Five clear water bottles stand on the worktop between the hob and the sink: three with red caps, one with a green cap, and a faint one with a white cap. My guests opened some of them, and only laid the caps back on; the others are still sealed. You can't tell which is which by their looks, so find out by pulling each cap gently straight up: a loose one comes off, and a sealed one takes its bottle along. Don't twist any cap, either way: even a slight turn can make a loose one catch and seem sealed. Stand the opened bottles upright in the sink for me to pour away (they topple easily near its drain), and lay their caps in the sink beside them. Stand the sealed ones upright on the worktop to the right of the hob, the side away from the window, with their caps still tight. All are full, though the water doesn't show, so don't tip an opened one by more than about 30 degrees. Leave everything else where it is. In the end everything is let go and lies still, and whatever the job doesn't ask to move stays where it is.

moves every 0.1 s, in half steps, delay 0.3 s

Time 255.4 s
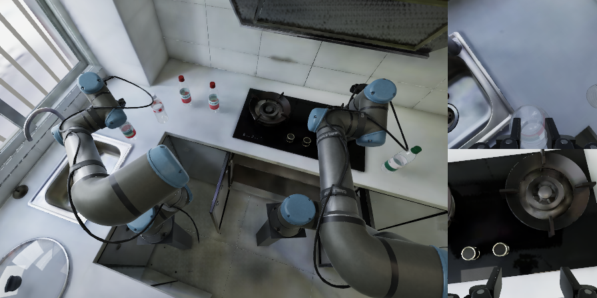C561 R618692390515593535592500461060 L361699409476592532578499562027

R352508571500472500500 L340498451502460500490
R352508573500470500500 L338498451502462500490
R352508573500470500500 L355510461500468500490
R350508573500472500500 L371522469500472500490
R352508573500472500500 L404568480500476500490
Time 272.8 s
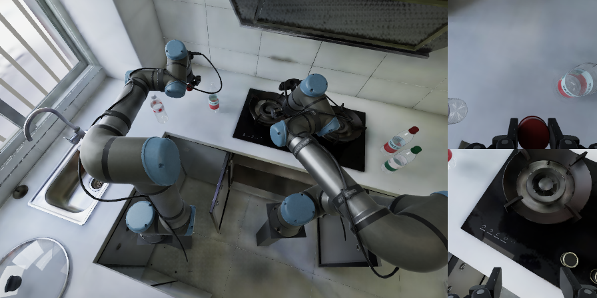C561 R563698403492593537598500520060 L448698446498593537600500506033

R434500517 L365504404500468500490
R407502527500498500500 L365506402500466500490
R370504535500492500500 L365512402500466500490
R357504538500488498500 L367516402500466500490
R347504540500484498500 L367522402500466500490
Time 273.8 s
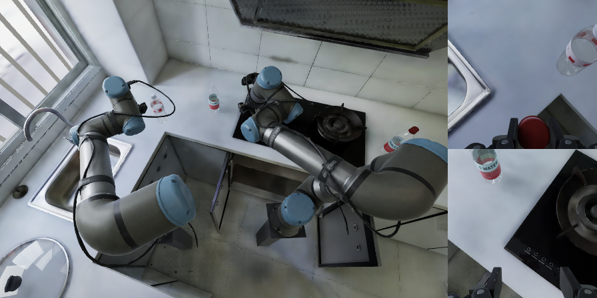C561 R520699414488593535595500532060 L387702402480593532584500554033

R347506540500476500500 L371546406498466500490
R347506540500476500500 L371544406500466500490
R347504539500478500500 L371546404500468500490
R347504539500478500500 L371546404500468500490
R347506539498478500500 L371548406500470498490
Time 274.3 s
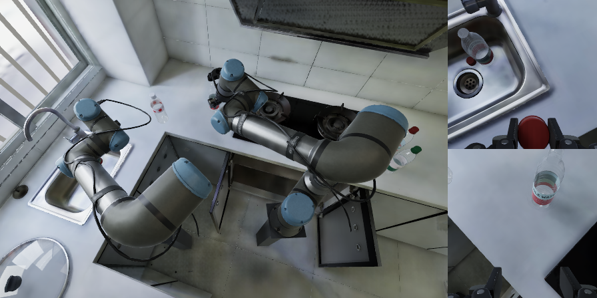C561 R486699423482593533588500548060 L358711381472593525567500575033

R347506539498476500500 L373550408500470498490
R347506539498478500500 L372562412500474498490
R347506537500478500500 L376574419498474500490
R347508539500482500500 L380594433500476500490
R347508537500482498500 L387606444500478500490
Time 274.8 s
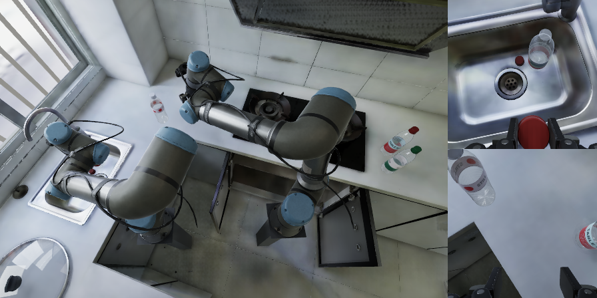C561 R451700433476593529578500563060 L329721360467593518547500588033

R362508534500486498500 L399626463500482498490
R376506529500488500500 L408636476500486498490
R413506521500494500500 L420646496500492498490
R440504514 L429652505
R475504505 L438656516
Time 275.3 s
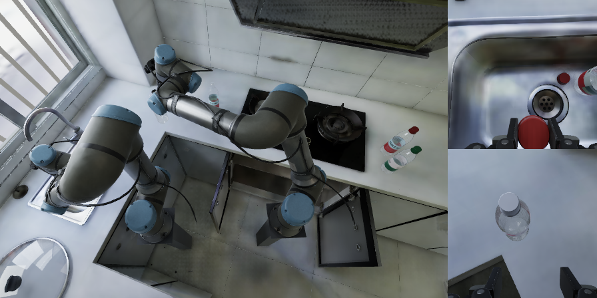C561 R419701441473593526569500572060 L304745349464593513533500594033

R488502501 L442658518
R498504498 L448650519
L450646519
L462614516
L473588511
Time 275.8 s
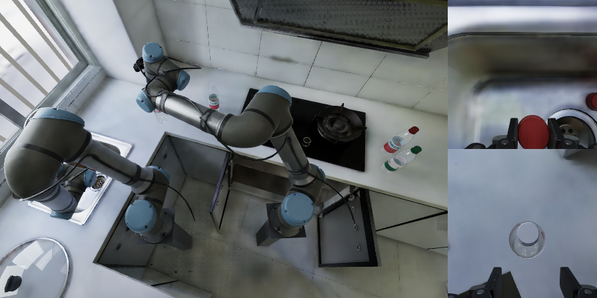C561 R412701443473593526569500573060 L289779351464593512532500595033

L487550507
L491536505
L498518504498500500514
L500512502498500500512
L502504502500500500512
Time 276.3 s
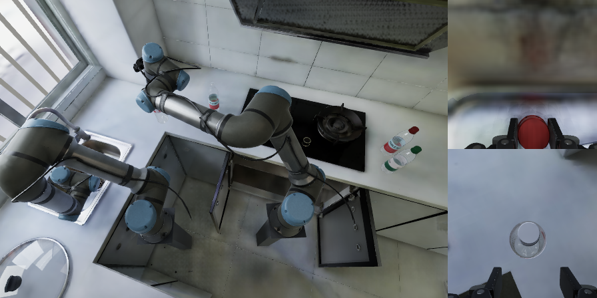C561 R412701443473593526569500573060 L282796353464593512532500595033

L502504500500500498508
L504504500
L504504498
hold
hold
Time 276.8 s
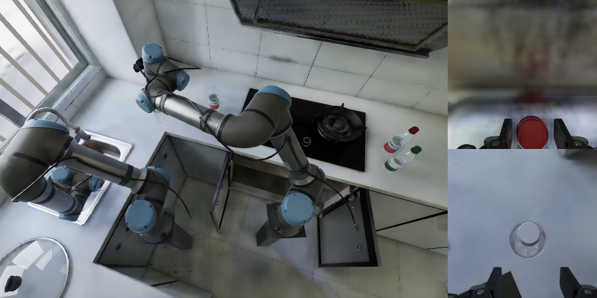C561 R412701443473593526569500573060 L282798354465593512532500595044

R493504507 L506486499
R486508515 L512472497
R466524533 L529428491500500500516
R453536547 L540398486500500500516
R455550546 L552362481500500502516
R466554533 L556352482500500500505
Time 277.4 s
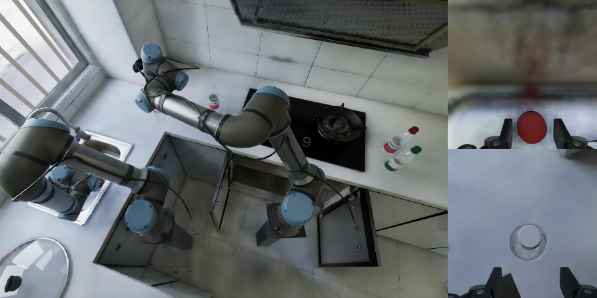C561 R409703445473593526569500573060 L284793353465593512532500595044

R484544516 L560344482500502500500
R489528511 L560344482
R497510506500498502460 L565346495500510502500
R500506504500498500460 L570348505502516500500
R500500502500498500460 L577356530502524500500
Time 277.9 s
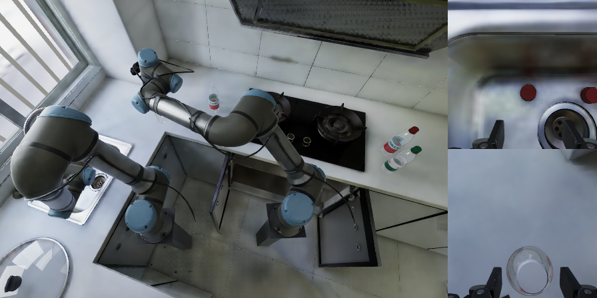C561 R402713452473593526569500573060 L297760349465593512532500595060

R500500502500500500460 L584362545500526500500
R500498500500500500468 L587374571500528502500
R500498500500500500468 L588384583500530500500
R500488500500500500468 L590402604500530500500
R500478500 L589410612500530500500
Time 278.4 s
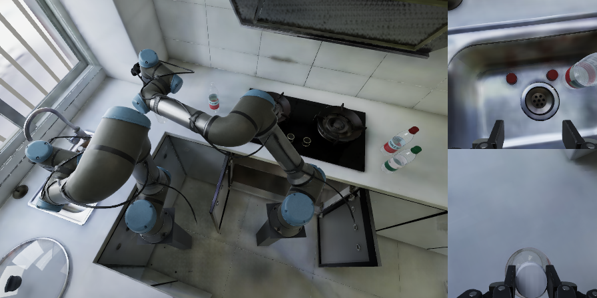C561 R402714452473593525568500573033 L314728356467593518547500588060

R498460502 L590422622500528500500
R498446502 L590424622500526500500
R498444502 L585432615500522500500
R500454500 L577438607500518500500
R498466502 L554458576500512500500
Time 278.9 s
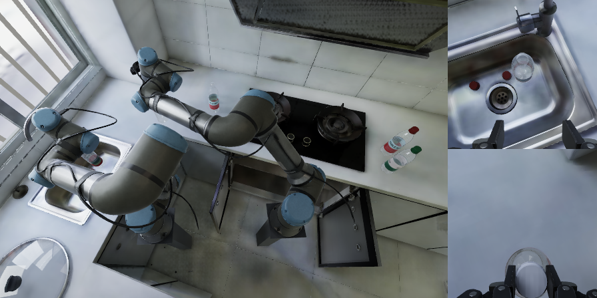C561 R402710452473593525568500573033 L334707381472593525566500575060

R498478502 L537472554500506500500
R500486502 L516492522
R500490500 L507496511
R500490500
R500488500
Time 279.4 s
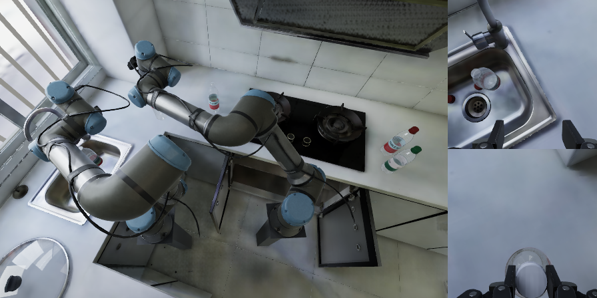C561 R402706452474593525568500573033 L346698397474593527572500569060

R498486502
R498486502
R500488502
R500492500
R500492500
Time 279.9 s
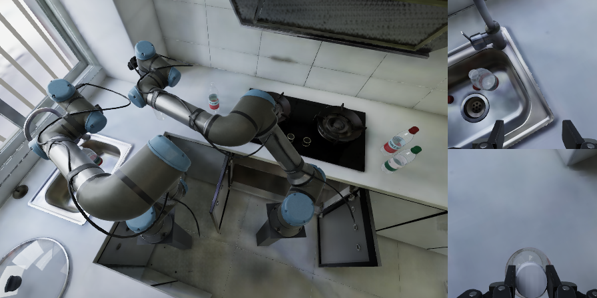C561 R402705452473593525568500573033 L346698397474593527572500569060

R500488502
R500488502
R500490500
R500476500
R500460500
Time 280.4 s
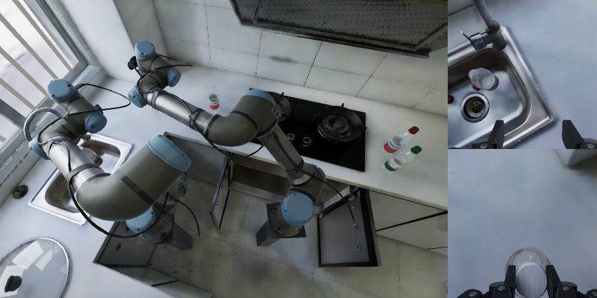C561 R402705452473593525568500573033 L346698397474593527572500569060

R516428500500504502490
R534408498500508502490
R583408493502512502490 L513500507
R618424488502512502490 L527502513
R652456484502514500490 L565502529500504500500
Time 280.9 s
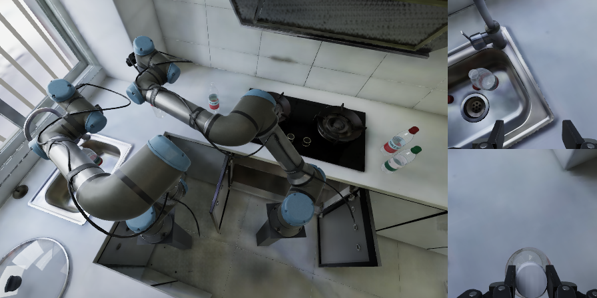C561 R405696452474593525570500572033 L346698397474593527572500569060

R658472484500516502490 L592504540500506500500
R665488483500518500490 L627502557500514500500
R664488485502520502490 L638502563500520500500
R663492483502520500490 L648502566500526500500
R665492483502522502490 L648502566500528500500
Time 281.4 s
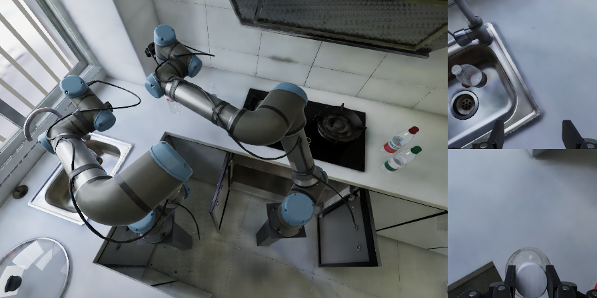C561 R436688448477593528577500564033 L361698404475593528575500567060

R663492483500522500490 L648502568500530500500
R665492483500524502490 L648502568500532500500
R662494485502524500490 L648502568502534500500
R665494483502524502490 L648502568502536500500
R663494483502524500490 L648502568500536500500
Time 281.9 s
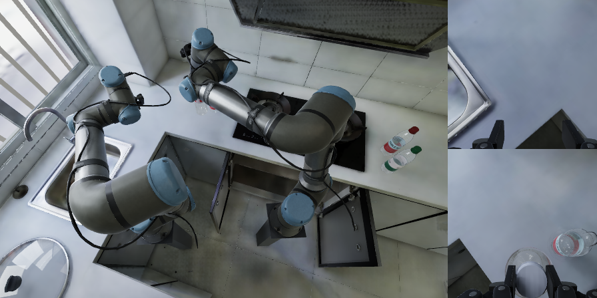C561 R472687444482593532587500550033 L395699419482593532588500548060

R665494483500526502490 L648502568500536500500
R663494483500526500490 L648504566500536500500
R665494483502528500490 L648504566502536500500
R665496481502528500490 L648504568500534500500
R665496483502528500490 L648502568500534500500
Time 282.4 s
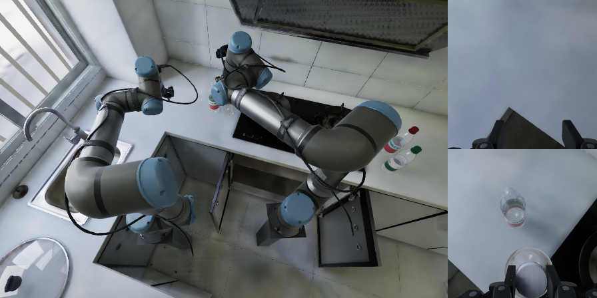C561 R509687440488593535595500532033 L428700433492593536597500522060

R665496483500528502490 L648504568500530500500
R663496483500528500490 L648504566500528500500
R665496481500528500490 L637504560500522500500
R663496481500526500490 L623504555500518502500
R665496481500528500490 L586504539500512500500
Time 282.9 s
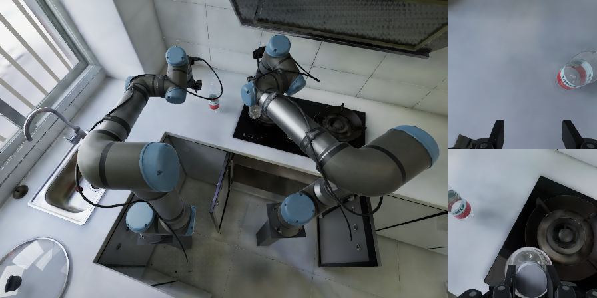C561 R546687436496593537599500510033 L461701449501593537600500497060

R663498481500528500490 L560502526500508500500
R665498481502528500490 L525500511
R665498479502526500490 L512500505
R663496481502526500490
R663496481500526500490
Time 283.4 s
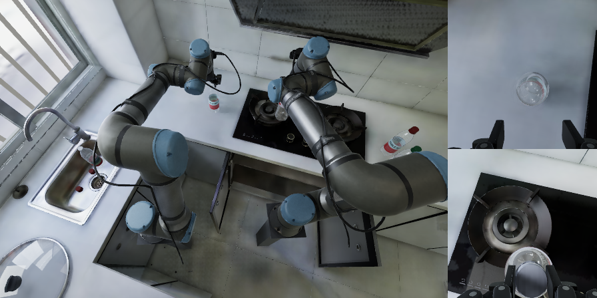C561 R587687431505593537599500487033 L480702457505593537599500488060

R664496485500526500490
R665496483500526500490
R663496483502526500490
R663496483502526500490
R665498483502524500490
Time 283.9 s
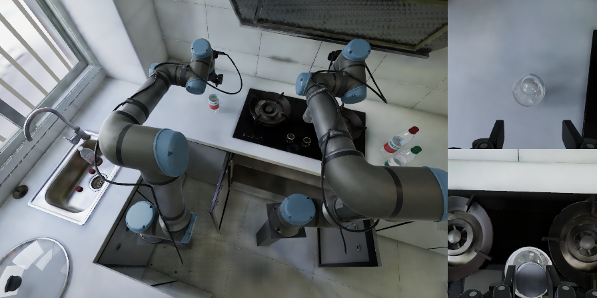C561 R620687427512593535595500469033 L480702457505593537599500488060

R664498485500524500490
R665498483500522500490
R665496483500522500490
R665498481500520500490
R665498483500520500490
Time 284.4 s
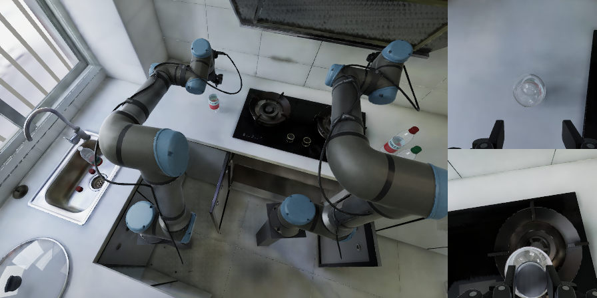C561 R660687422519593532586500449033 L480702457505593537599500488060

R663500481500518500490
R665498481502518500490
R663502481502516500490
R665506483500516500490
R649534483500512500490
